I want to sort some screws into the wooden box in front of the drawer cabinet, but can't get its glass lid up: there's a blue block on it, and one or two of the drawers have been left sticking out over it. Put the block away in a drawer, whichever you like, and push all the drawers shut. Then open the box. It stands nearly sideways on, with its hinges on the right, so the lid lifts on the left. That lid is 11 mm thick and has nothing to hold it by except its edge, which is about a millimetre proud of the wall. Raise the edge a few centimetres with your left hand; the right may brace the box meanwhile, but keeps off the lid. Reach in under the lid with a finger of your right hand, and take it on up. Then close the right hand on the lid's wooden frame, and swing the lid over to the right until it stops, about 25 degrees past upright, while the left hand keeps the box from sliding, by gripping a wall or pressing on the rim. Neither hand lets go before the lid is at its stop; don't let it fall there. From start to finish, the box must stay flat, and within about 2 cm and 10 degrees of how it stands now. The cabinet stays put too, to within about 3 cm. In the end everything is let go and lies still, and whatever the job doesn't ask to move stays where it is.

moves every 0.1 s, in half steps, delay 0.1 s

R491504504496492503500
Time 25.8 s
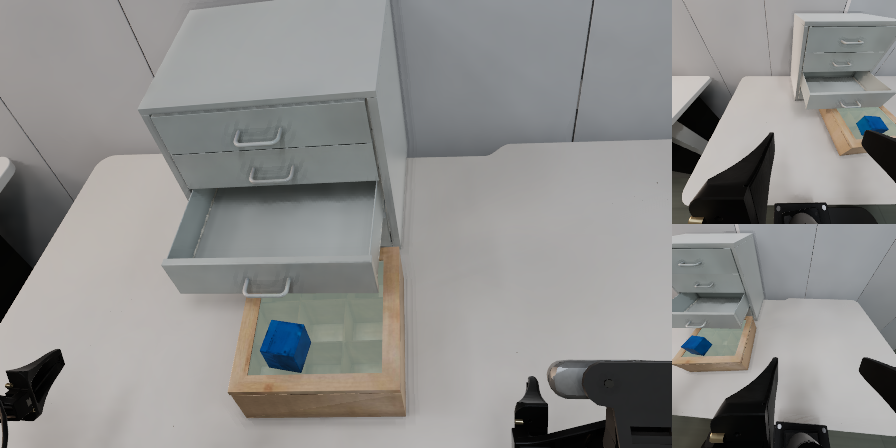C548 R537627310507552585599506488100 L386628326511552584599496490100

R481506508491484506500
R464512513482470510500
R453518518474462511500
R443520522465462507500
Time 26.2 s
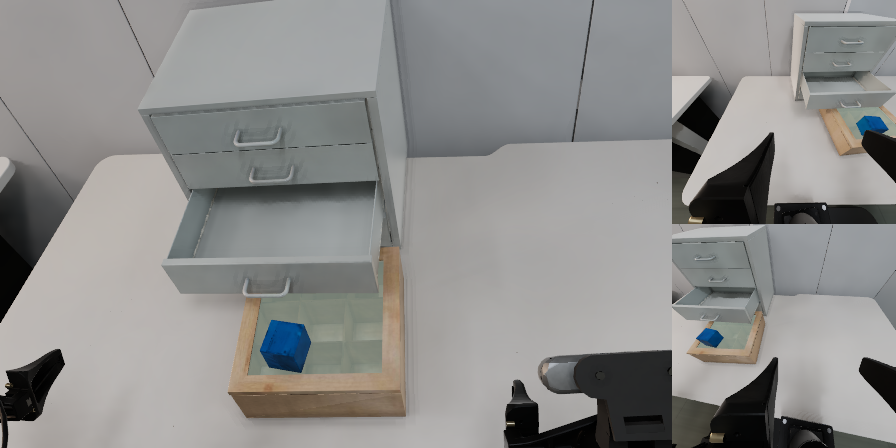C548 R533629311495557582600510500100 L386628326511552584599496490100

R440520524458464502500
R434520525456468496500
R428520527454472493500
R422524530456482484494
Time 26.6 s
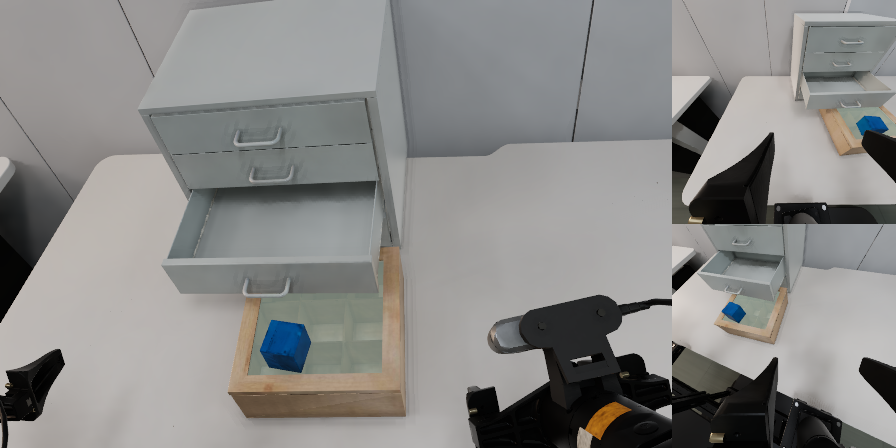C548 R522634315478575563597513519100 L386628326511552584599496490100

R417526533459490480494
R416528539466502472495
R412530542472506471500
R403532544480514471500
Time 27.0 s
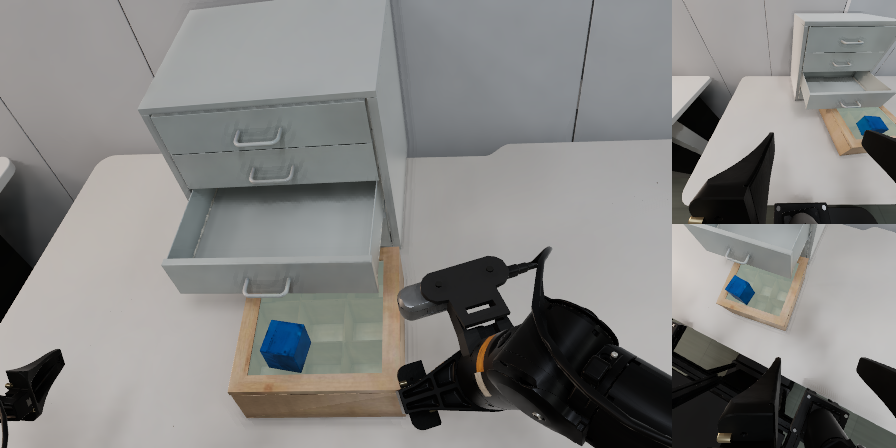C548 R507639319483590541597508523093 L386628326511552584599496490100

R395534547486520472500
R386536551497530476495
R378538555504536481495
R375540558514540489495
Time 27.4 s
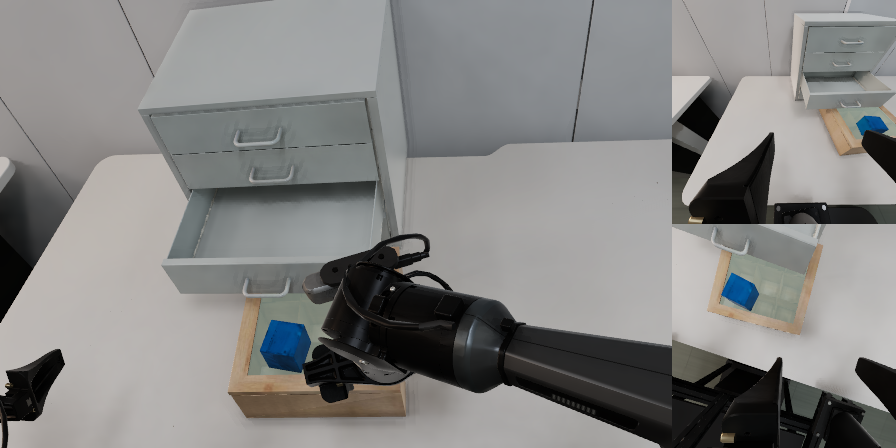C548 R489645327501594533599495511090 L386628326511552584599496490100

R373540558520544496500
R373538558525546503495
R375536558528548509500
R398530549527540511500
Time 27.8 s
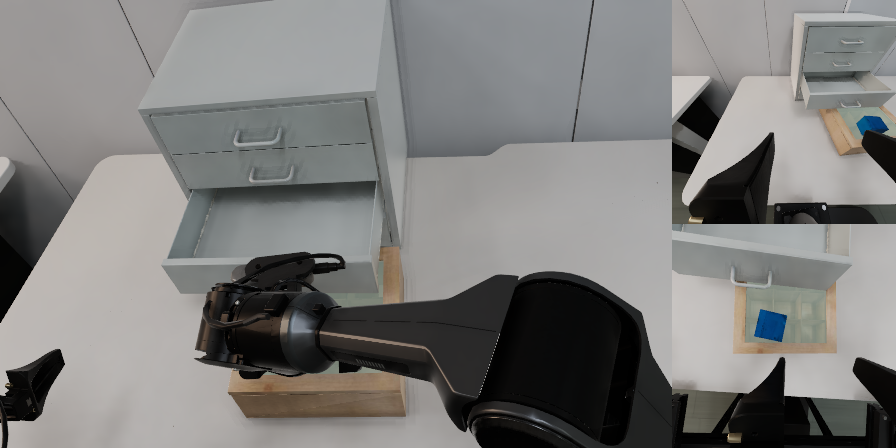C548 R467652336511591541599494486084 L386628326511552584599496490100

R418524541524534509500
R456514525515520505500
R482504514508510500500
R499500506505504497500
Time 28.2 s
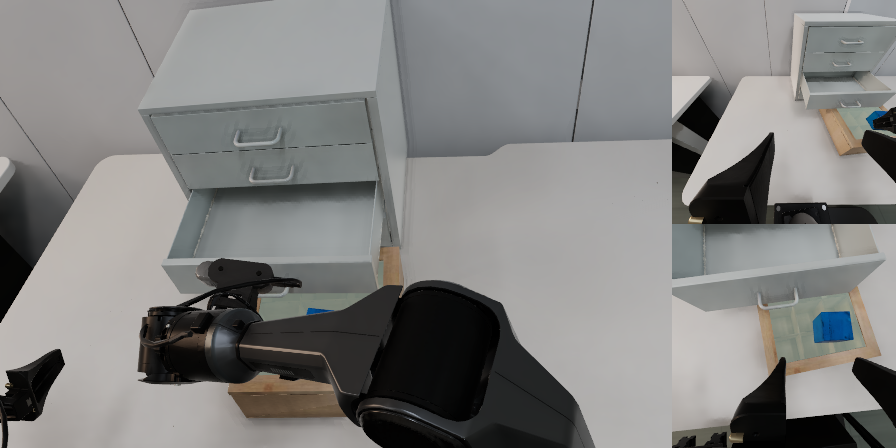C548 R454656341513587548595503469083 L386628326511552584599496490100

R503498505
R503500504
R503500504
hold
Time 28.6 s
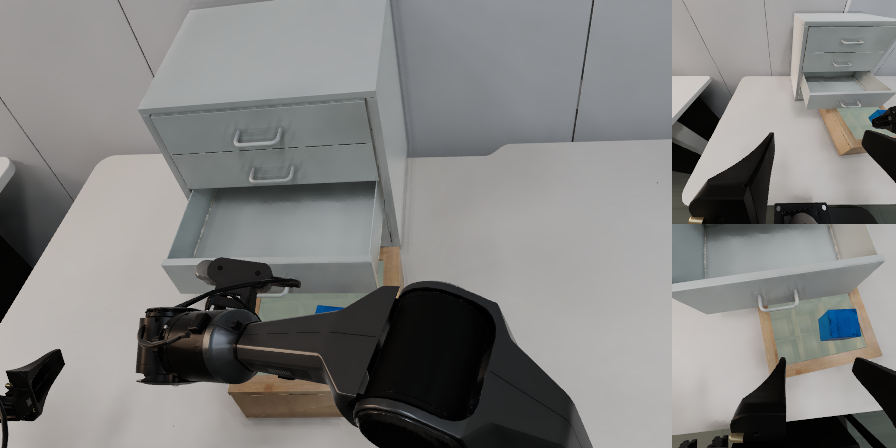C548 R454656341514586549595503469083 L386628326511552584599496490100

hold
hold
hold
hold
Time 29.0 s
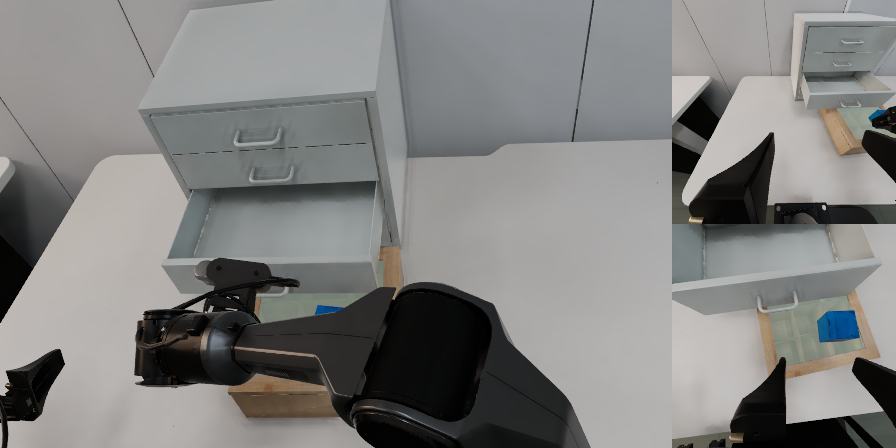C548 R454656342515586550595502469083 L386628326511552584599496490100

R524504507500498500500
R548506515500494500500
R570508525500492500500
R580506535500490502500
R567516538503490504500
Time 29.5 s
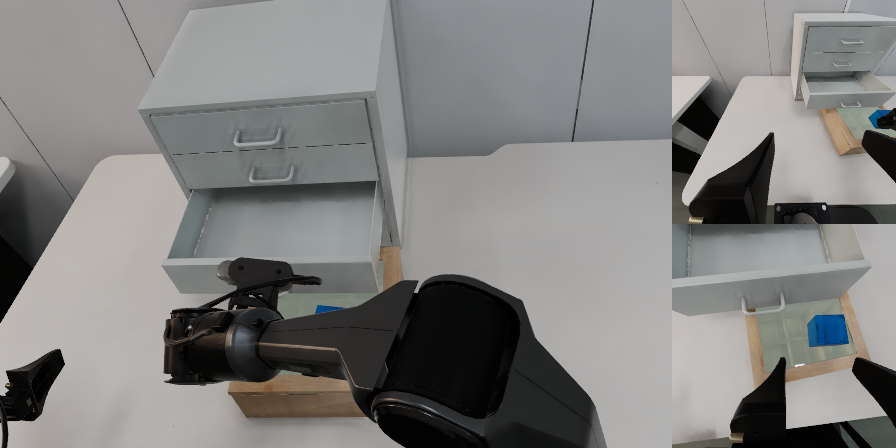C548 R464658344516586549596500470083 L386628326511552584599496490100

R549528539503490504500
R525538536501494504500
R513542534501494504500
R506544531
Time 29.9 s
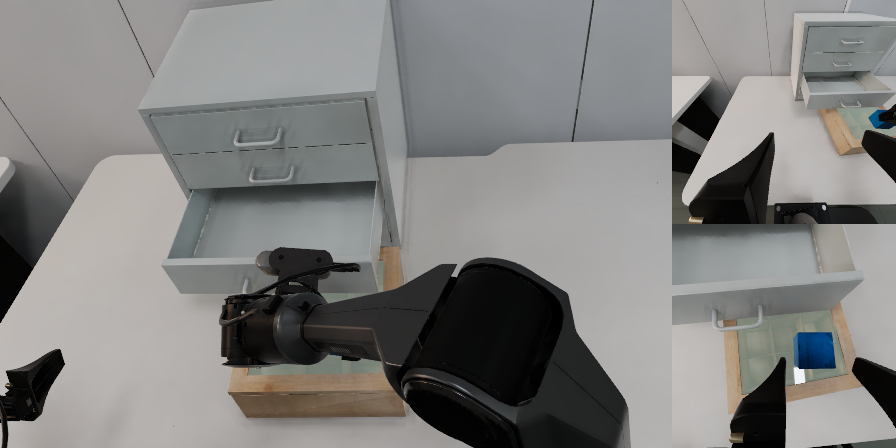C548 R470662349514585551596501473083 L386628326511552584599496490100

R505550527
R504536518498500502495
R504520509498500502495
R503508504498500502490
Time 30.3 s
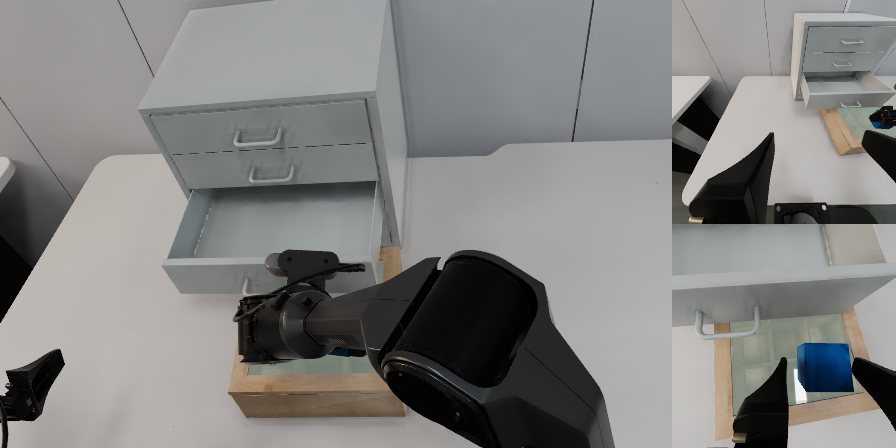C548 R471668353513585551597500475080 L386628326511552584599496490100

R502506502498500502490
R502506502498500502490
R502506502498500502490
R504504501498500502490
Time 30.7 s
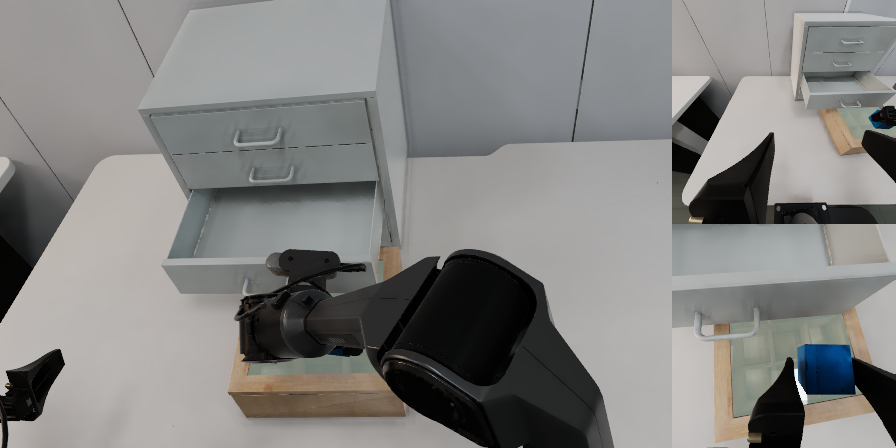C548 R471669353512585551597501475065 L386628326511552584599496490100

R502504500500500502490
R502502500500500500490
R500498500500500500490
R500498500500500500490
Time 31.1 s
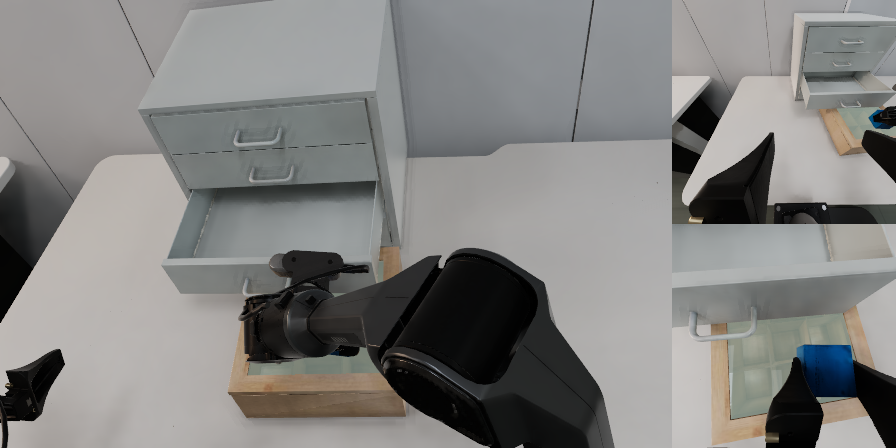C548 R471670353512585551597501474048 L386628326511552584599496490100

R500498500500500500490
R500498500500500500495
R500498500500500500495
R500498500500500500495
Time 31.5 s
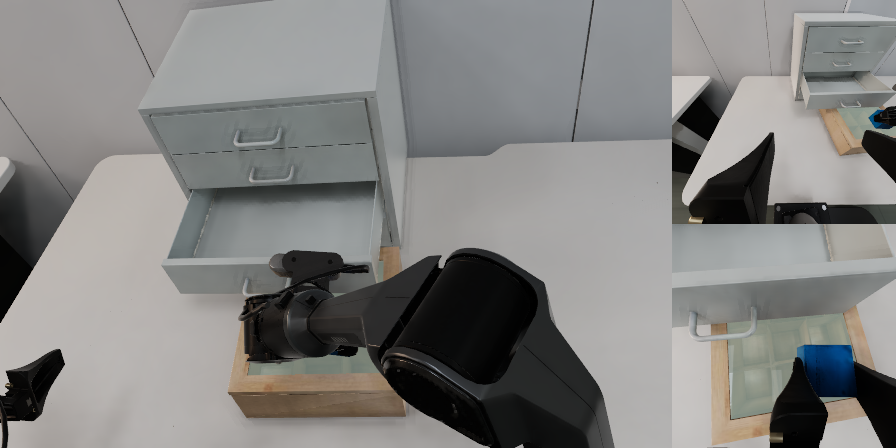C548 R471670353512585551597501474048 L386628326511552584599496490100

R500498500500500500505
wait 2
R500468500500496500500 L513512514509504494490
R500438500500492500500 L526522529516508491490
R500392502500488500500 L547538550521514482479
R501362504502484502500 L560544566522520475483
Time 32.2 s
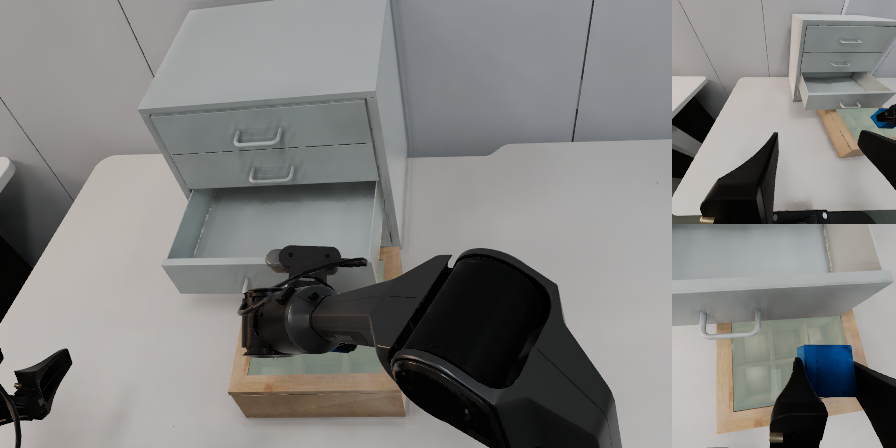C548 R471665353511586551597501478048 L389632329514550586599494487087

R499364535502478500500 L562544567507520476479
R497378566500474500500 L558540566494518479486
R492424606500474498500 L551534559485514485483
R488462627500472498500 L545532554482512489489
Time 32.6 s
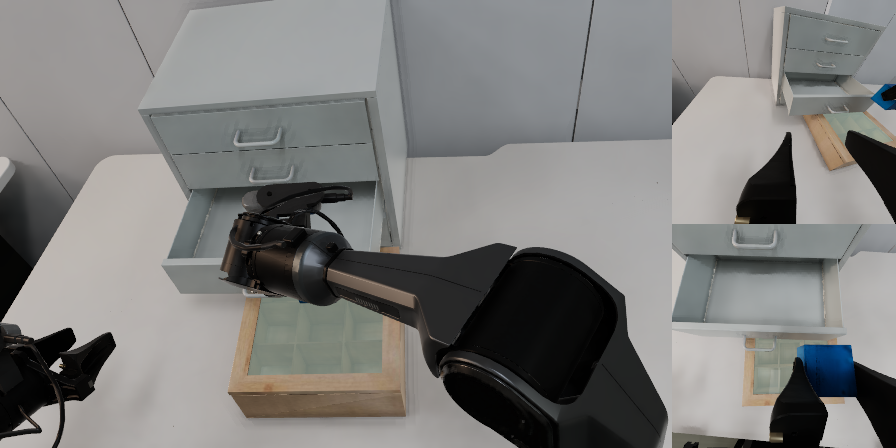C548 R470644362504585553599503489048 L399642339530547583595482476059

R484500636499474496500 L543534553481508496484
R480518636500472498500 L541536551482506500488
R480544596500478502500 L541538553487504505483
R483568556501486504500 L543536555492502510488
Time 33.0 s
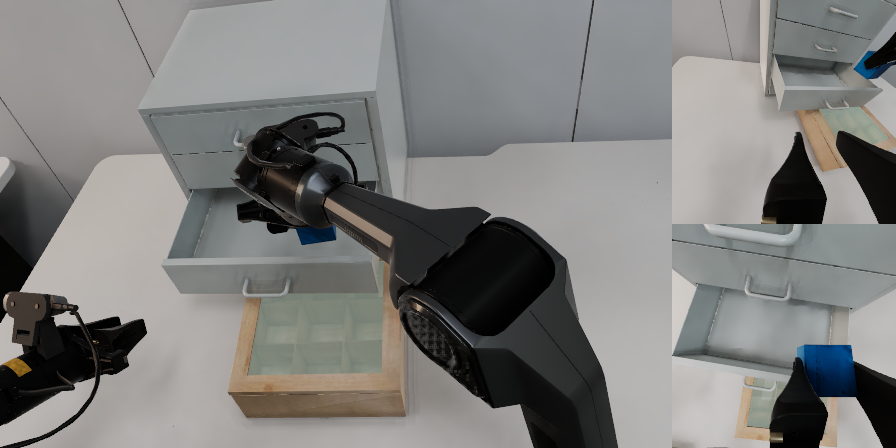C548 R469644384499586551600500501048 L406649346535557574594477473038

R485582525503492504500 L545532560499500515482
R482588510503496504500 L547530564504498518487
R487572507 L546530566509496525485
R491554508 L543530565513494526490
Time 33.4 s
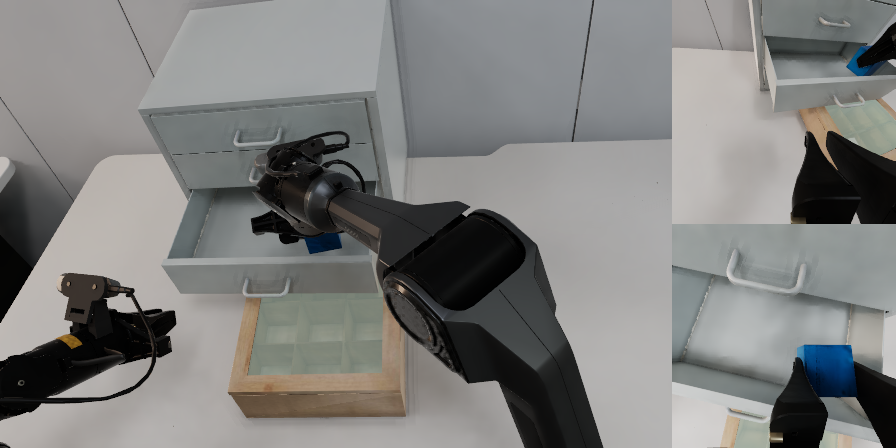C548 R468659388497587550600500505048 L414658355530565570595486472011

R491538508 L533522555515494524489
R491530508 L527516544514494520494
R493518505 L518504529511496512500
R493510505 L509498516507498505500
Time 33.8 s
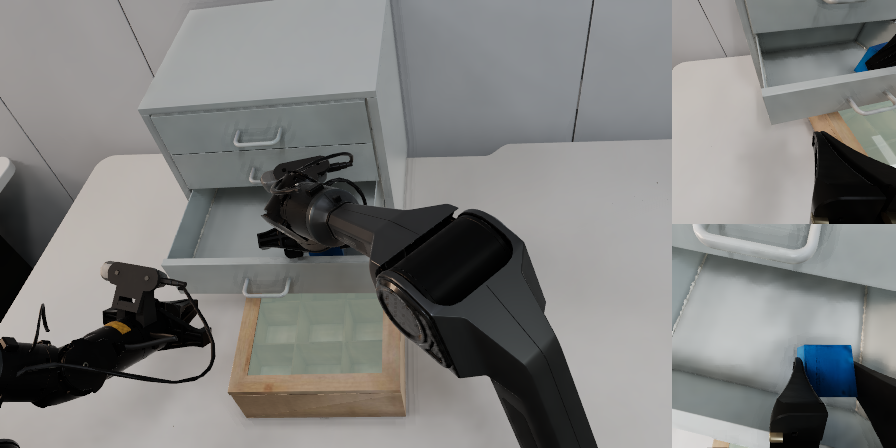C548 R468664389496586551600501505048 L418662361520565574596499474000

R496508501 L504496509
R496508501 L504496507
R496508501 L504496507
R496508501 L504496507
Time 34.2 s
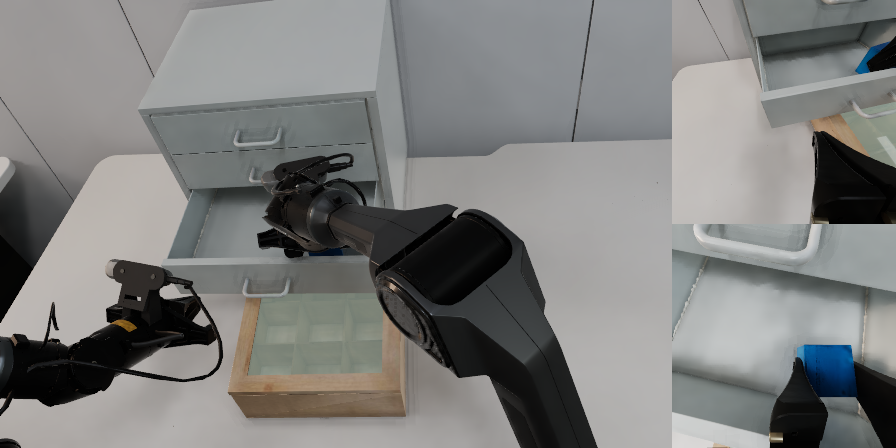C548 R467664389496585552600502505048 L418663362519564574597501474000

R496508501 L503496505
R498506498 L503496505
R500506498 L503496504
R500506498
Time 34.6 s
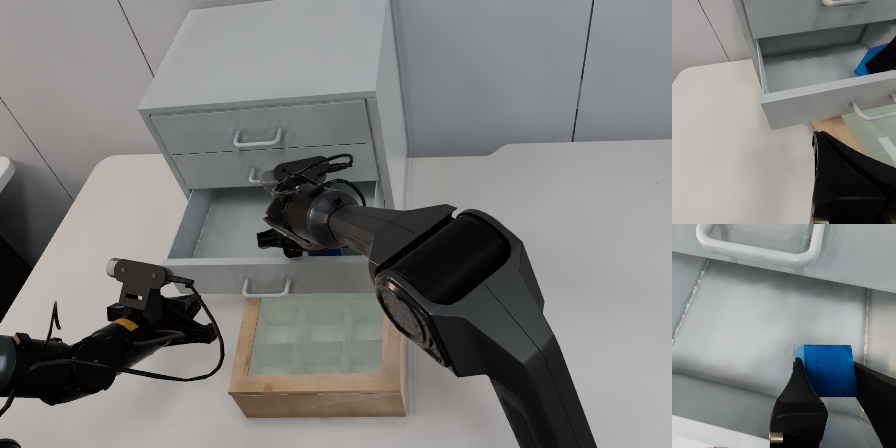C548 R467664389495585552600502505048 L419662363519563575597501474000

R500504498
R500504498
R500504498
R502504498
R500504498
R500504498
hold
R500504498
hold
R500504498498498498518
R500502498498498498518
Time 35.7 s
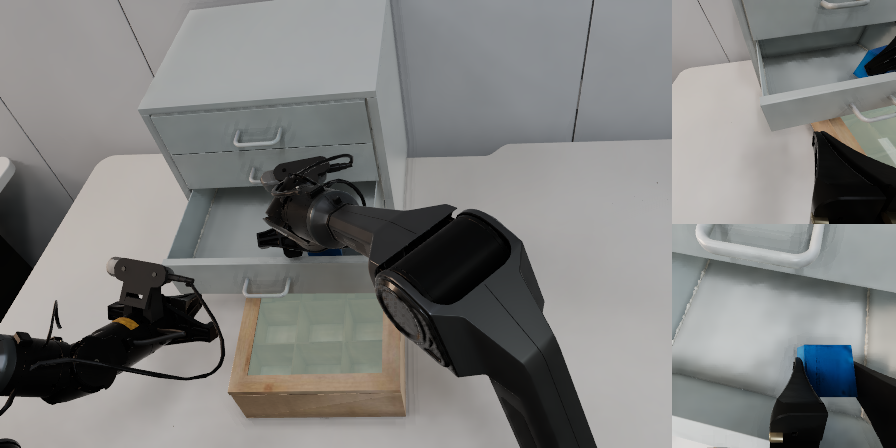C548 R467664389495585552600502505051 L419662363519563575597501474000

R500502498498498498511
hold
hold
hold
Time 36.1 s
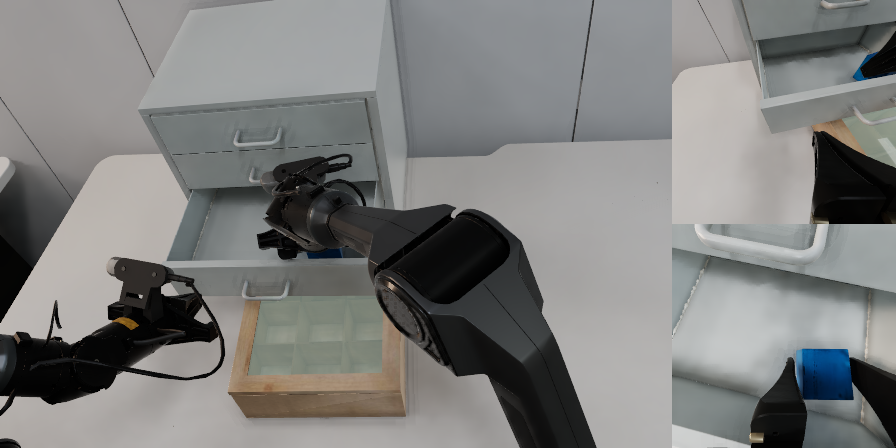C548 R467665390495585552600502506065 L419662363519563575597501474000

hold
R500468488
R500438478
R499408455502500498500
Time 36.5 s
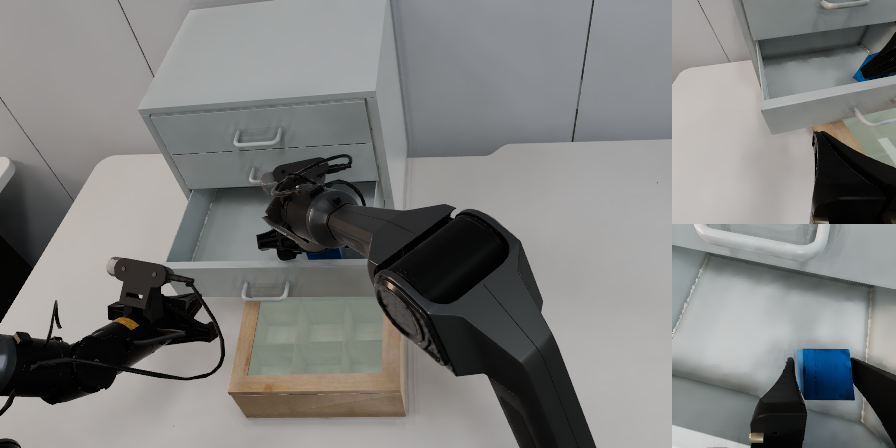C548 R467664388496587550600501506065 L419662363519563575597501474000

R495380442506498499500
R494402407513486491500 L503500528507498503500
R496440376516474480500 L505500554513496506500
R492476379520464469500 L509498584521494504500
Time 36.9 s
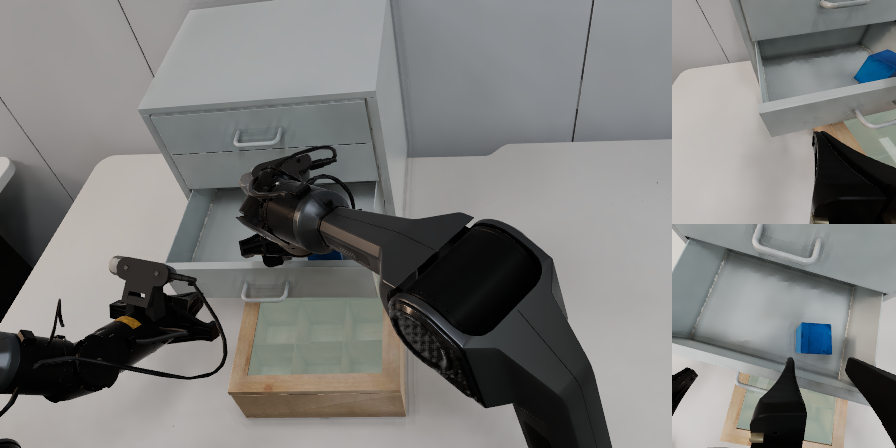C548 R466652372499586550599492515065 L420663366518562576597504475000

R488490398524460467500 L510494600525494501500
R480492431524458467500 L512492610528496497500
R476492450524456467500 L512488614531498492500
R472492461524456465500 L512488614532502486500
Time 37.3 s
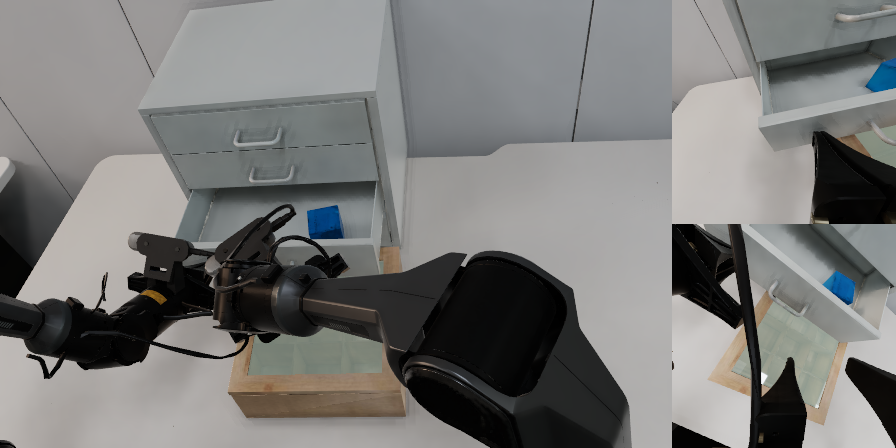C548 R463655357503582557589471536065 L421664381515554583597507478000

R470496463525454462500 L514486613531504484500
R470502461525454462500 L513486606529506480500
R470506461525454460500 L513486595527508480500
R470506461525454462495 L510486573518506486500
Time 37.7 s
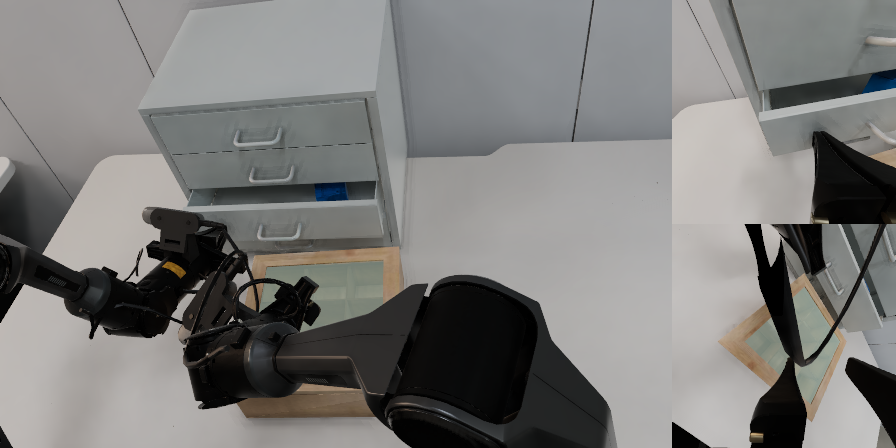C548 R456657348505574567564446555065 L423664401521538590597502476000

R470504463527454462500 L509486553513504491500
R468504463528454464500 L506488540507502495500
R468504463528454466500 L503490536
R471500469525460473500 L503492526
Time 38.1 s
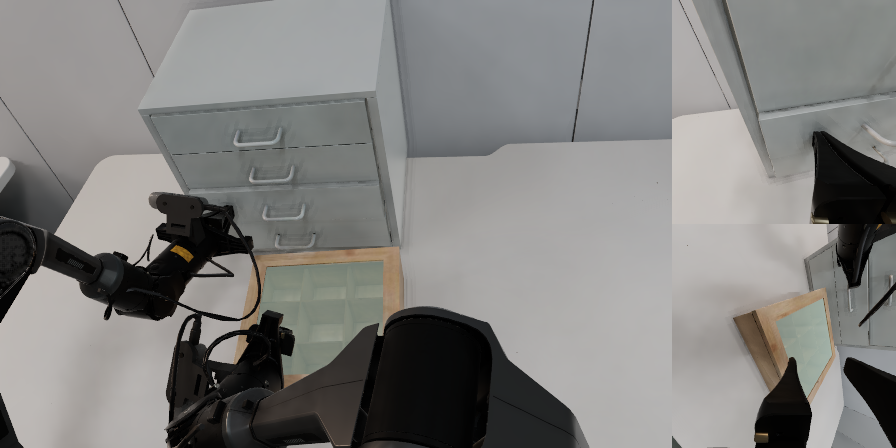C548 R452660341502566575535429561061 L425664408524534591597500475000

R475496476522468479500 L501494514
R484490491515482491500 L500494508
R490486500510492498500 L500494508
R495484507505498503500 L500494508
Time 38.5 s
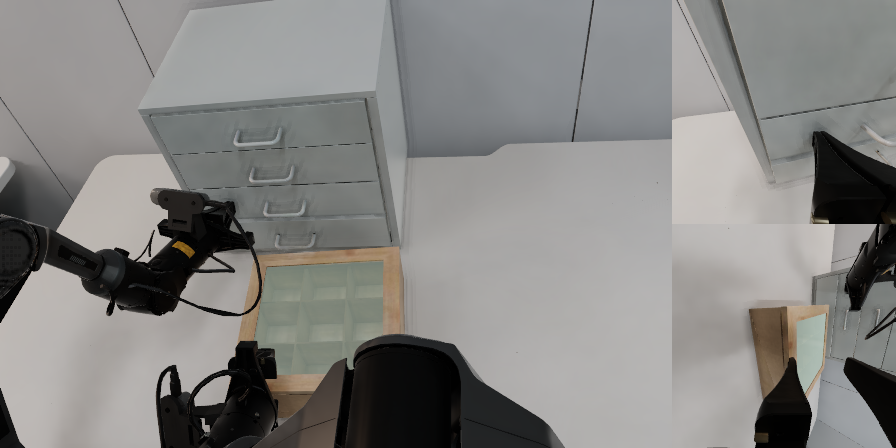C548 R448661336497559580514421559061 L425664409524534591597500475000

R495484507505498505500 L500494508
R495484507505498505500 L500494508
R495484507503500505500 L500494508
R495486505504500507500 L500494508
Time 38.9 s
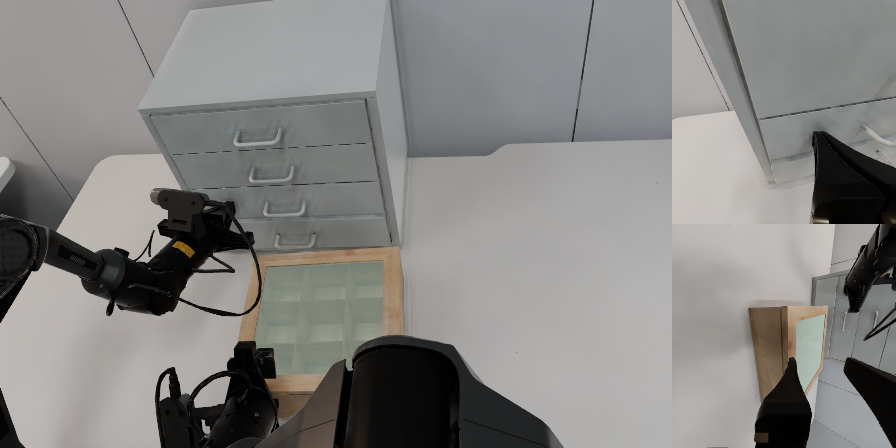C548 R448661337496558581513420558061 L425664409524534591597500474000

R497488505501502506500 L500494508
R497488505 L500494508
R498492502 L500494508
R498494502 L500494508
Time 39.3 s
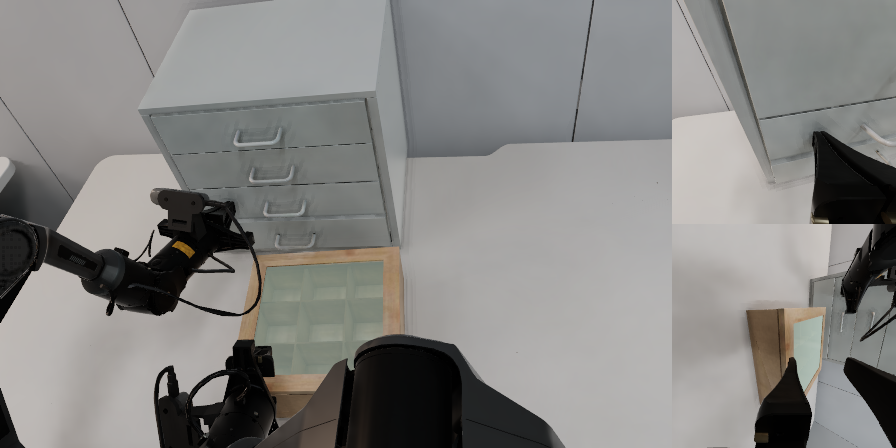C548 R447660337495558582514419558061 L425664409524534591597500474000

R498496500 L500494508
L500494508
L500494508
L500494508
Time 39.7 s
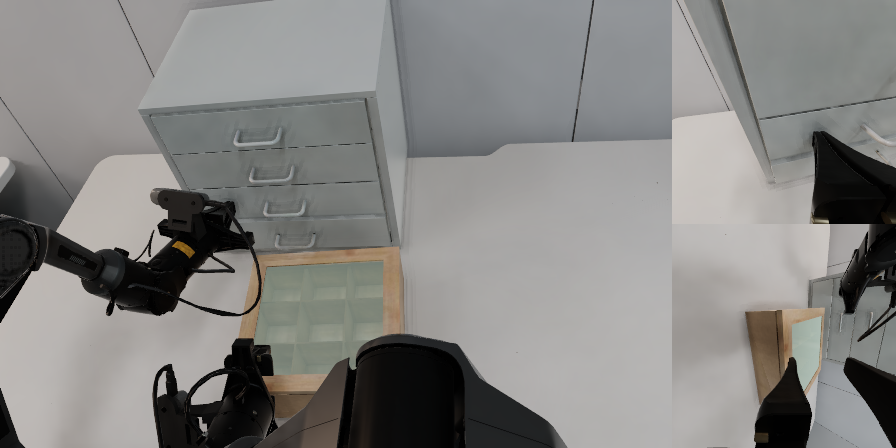C548 R447660337495558582514420558061 L425664409524534591597500474000

L500494508
L500494508
L498496478
L494496448500500500500
L492502418485498507514
L492504398473498516509
L496508409459498518511
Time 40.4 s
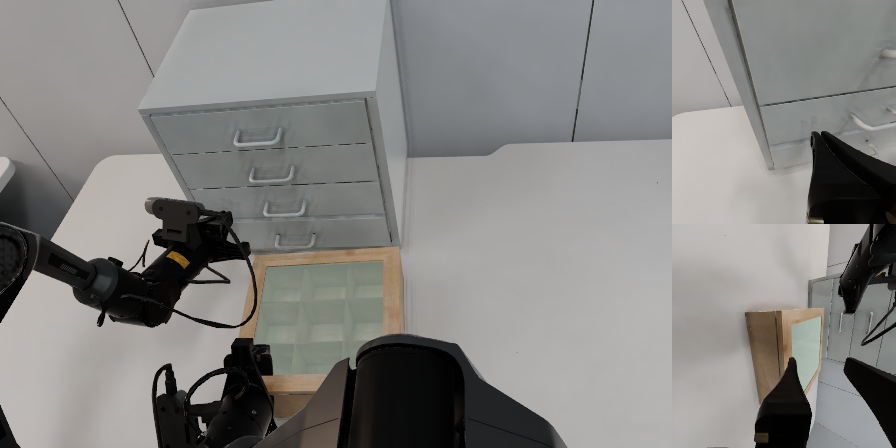C548 R447660337495558582515420558061 L424663400523539589597501475010

L495516422448500516505
L496522429439504510512
L499520433435506503509
L504514436433510493513
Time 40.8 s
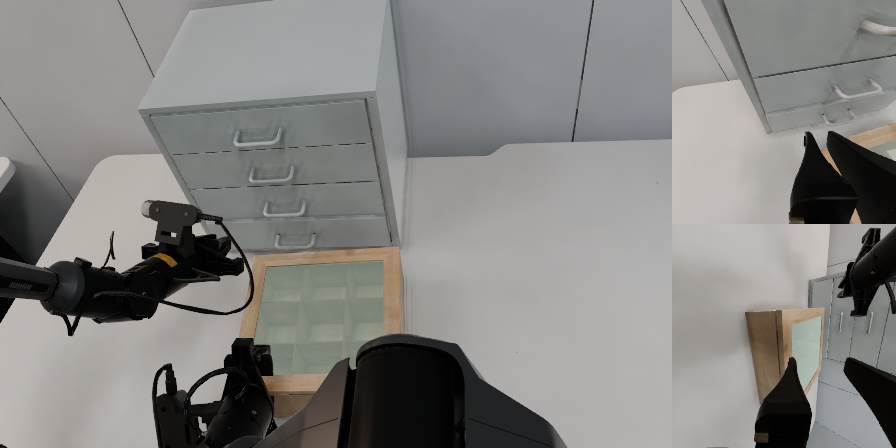C548 R447660337495558582515420558061 L424664389519562576597501474021

L504512436434510487509
L502510436434512476512
L504510436435514472508
L508504439440516463510
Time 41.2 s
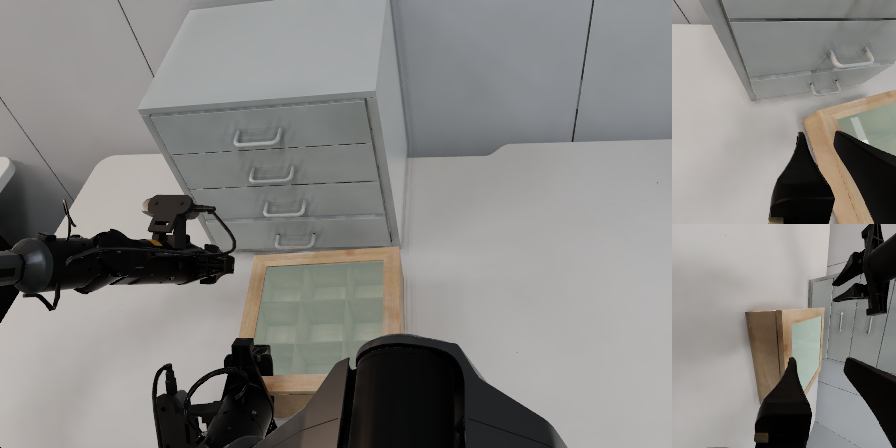C548 R447660337495558582515420558061 L424665379530585544594480473038

L511500441440514457507
L511504443444514454509
L513506444445514450506
L514506446449510447508
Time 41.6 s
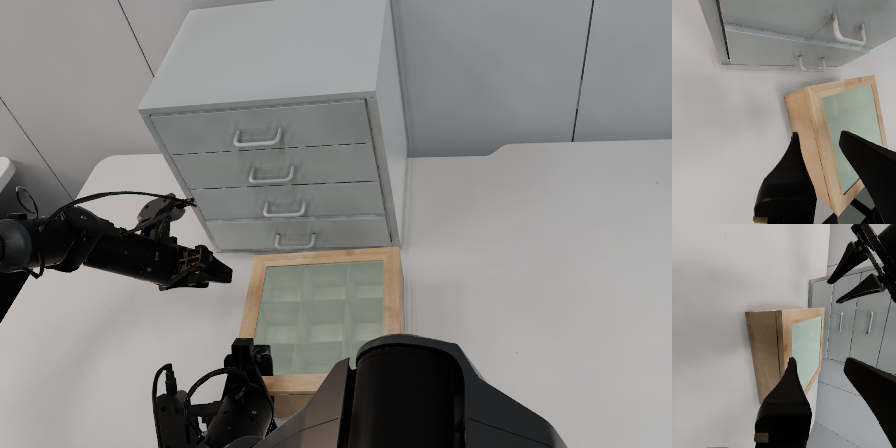C548 R447660337495558582515420558061 L424665373549585519586455478049

L514500448450508443506
L526508456457506445507
L537518460461504447500
L547530472474502462500
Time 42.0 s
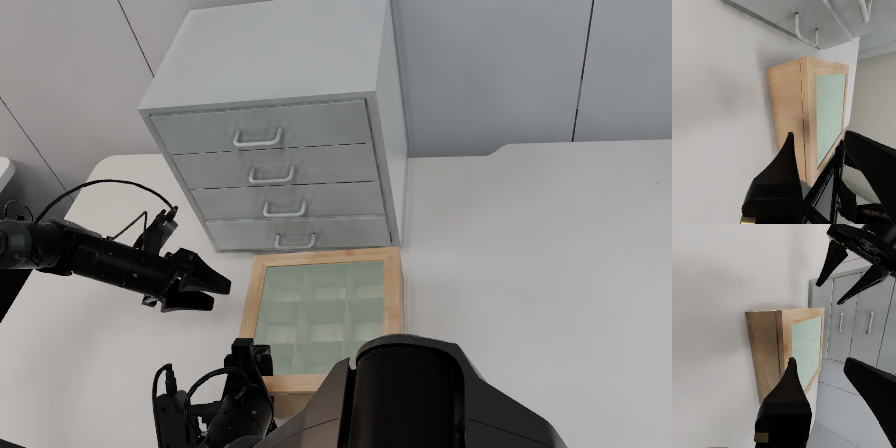C548 R447660337495558582515420558061 L426667367572569497569428493058

L553536479485502476500
L537524482493502487500
L523510481495502493500
L511504482
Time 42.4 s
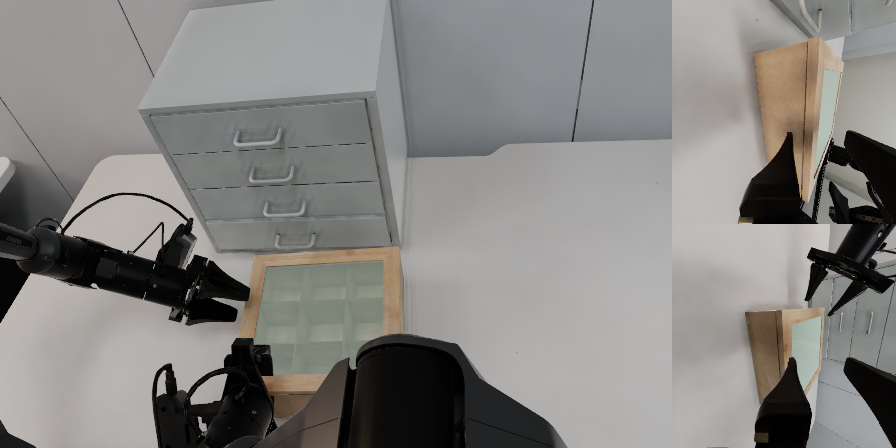C548 R447660337495558582515420558061 L432672366580560493560420499059

L507502482
L506504480
L506504480
L505502485
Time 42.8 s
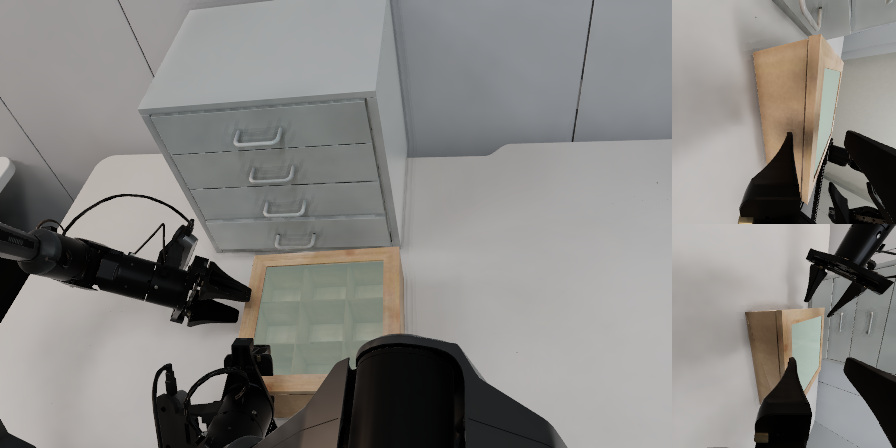C548 R447660337495558582515420558061 L432672365580560492560420499059

L504500491
L503500495
L501498496
hold
hold
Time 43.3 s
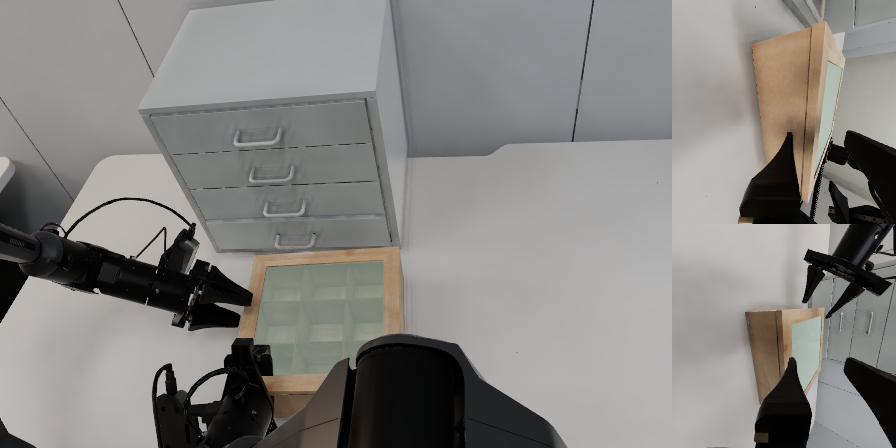C548 R447660337495558582515420558061 L433672364580559491559420500059

hold
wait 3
L511498502502502500500
L521496502
L525496503
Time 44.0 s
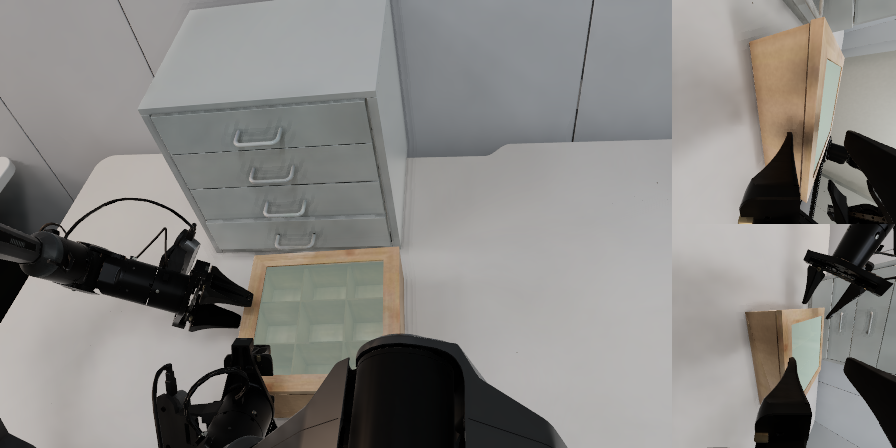C548 R447660337495558582515420558061 L433672363580559490559419500059

L524496506
L514494509
L508492511
L506488511
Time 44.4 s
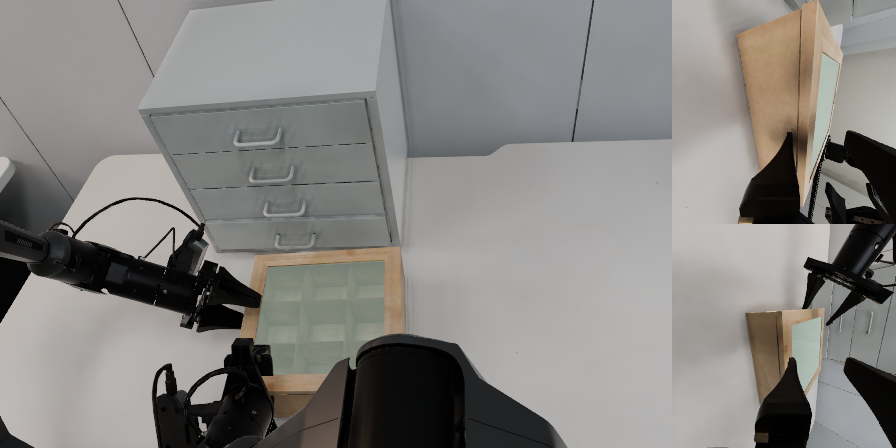C548 R447660337495558582515420558061 L436672362581558489558419500059

L506484509
L506478509
L506474509
L506466509
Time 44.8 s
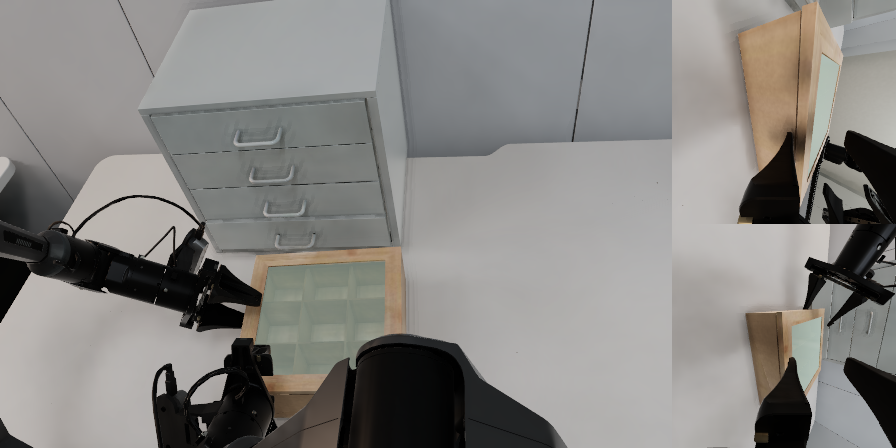C548 R447660337495558582515420558061 L437671362581558490559419501060

L506462509
L506456509
L508452509
L510448508
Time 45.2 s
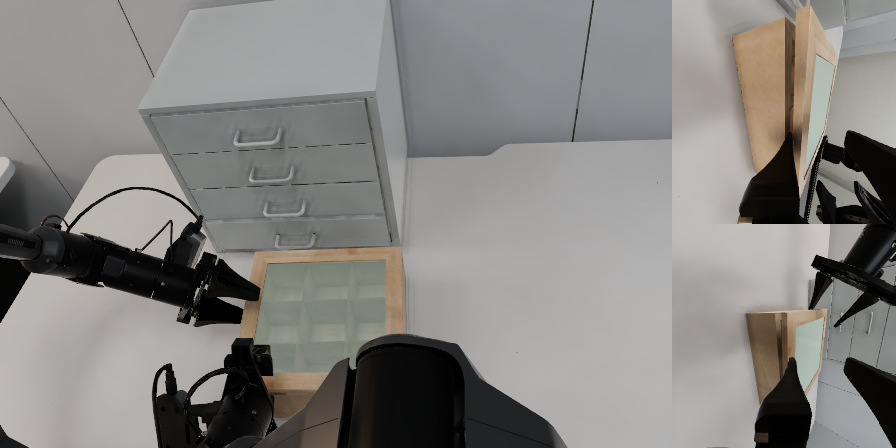C548 R447660337495558582515420558061 L437667362580559490560420501060

L510446508
L512450508
L512456508
L510466508
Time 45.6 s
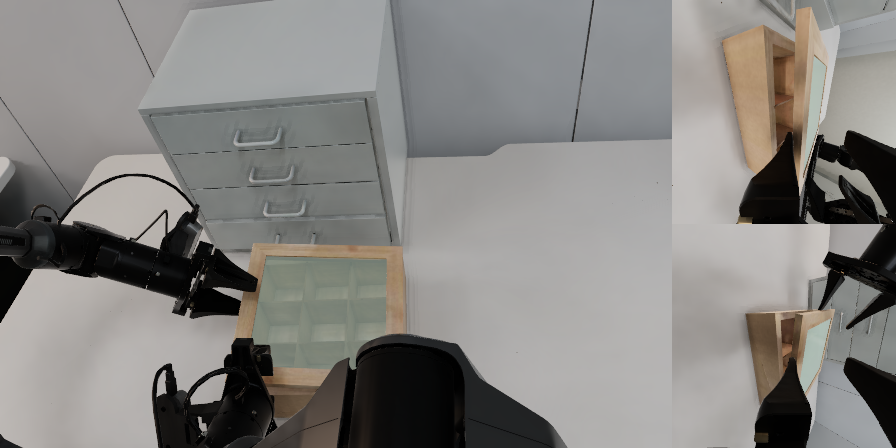C548 R447660337495558582515420558061 L438662362580559490560420501060

L507474507
L507478507
L505480507
L505480507
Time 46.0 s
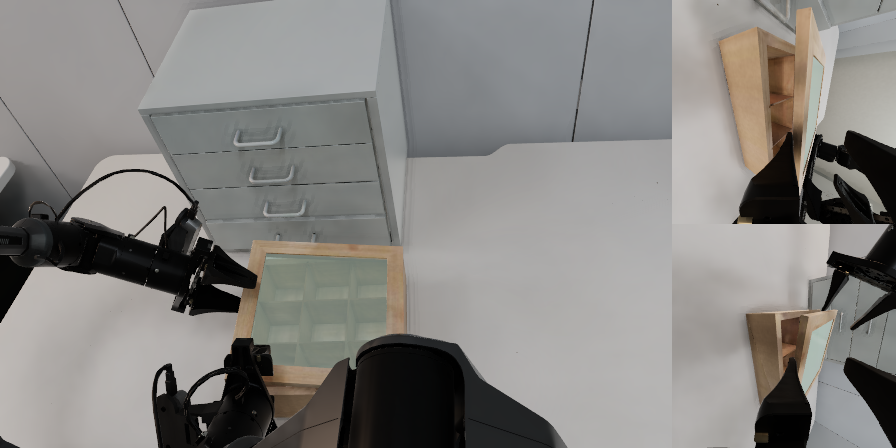C548 R447660337495558582515420558061 L438661363580559490560420502060

L505480507
L505484507
L503490505
L501496504
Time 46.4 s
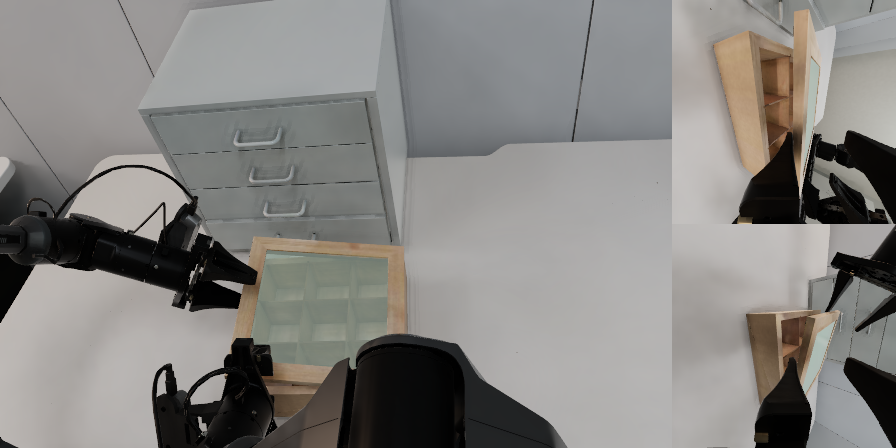C548 R447660337495558582515420558061 L439658363580559490559419499060

hold
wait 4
R504510518
R505520534500502502500
R502528542
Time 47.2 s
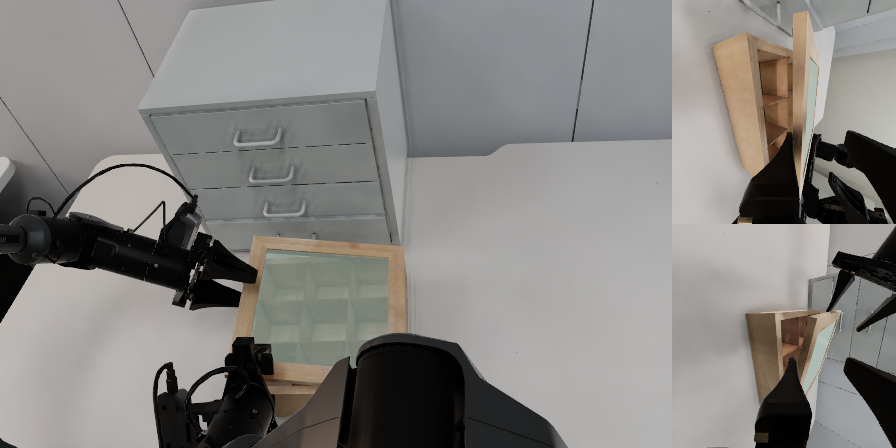C548 R447660338496558582515420557061 L439658363580559490559419499060

R498536541
R497526525
R496510511
R498498502498498502500
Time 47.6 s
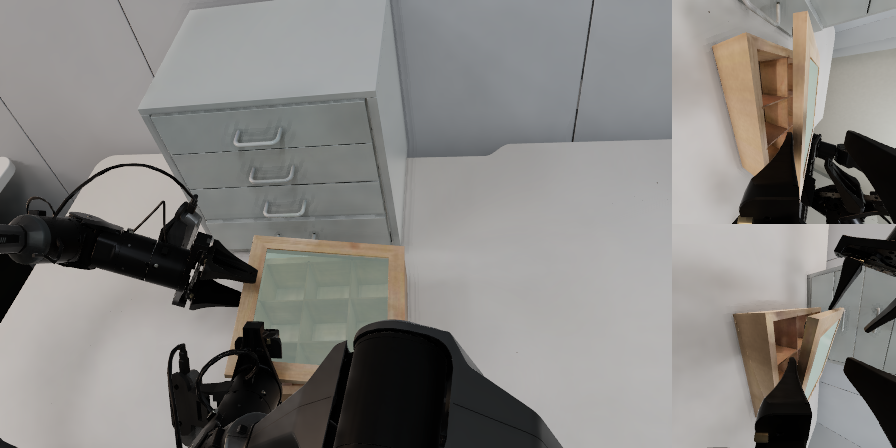C548 R448662344497557582517420557061 L439658363580559490559419499060

R500490502499500504500
R508476500500506510500
R516462501499512516500
R529448500499520525500 L469502500500500508500
R537440501500528529500 L439502502501500514500
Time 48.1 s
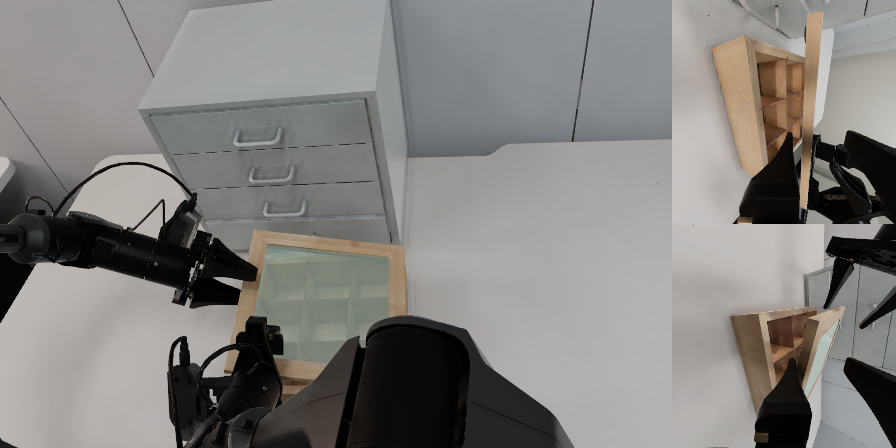C548 R450658344496558581525422557061 L439658363580559491559419499060

R551434502496534533495 L425508503502498532500
R563432500493538538495 L424516499505498546500
R573434500492542542492 L453528497505496558500
R581438498490544543494 L473538499508494562500
